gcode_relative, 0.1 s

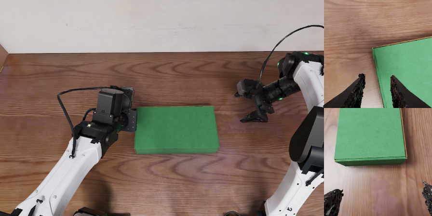R 366 -225 153, -2 64 -76, 100 1 -2, 93. L 342 155 158, 64 -20 -75, -21 -97 7, 30. Camera -13 41 818, 50 1 -87, 0 -100 -1

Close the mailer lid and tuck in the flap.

T1 G91 G1 X0.0 Y0.0 Z0.0 A0.0 B0.0 C0.0 S93.1
T2 G91 G1 X-0.7 Y3.1 Z2.4 A-0.1 B-0.2 C-0.1 S30.0
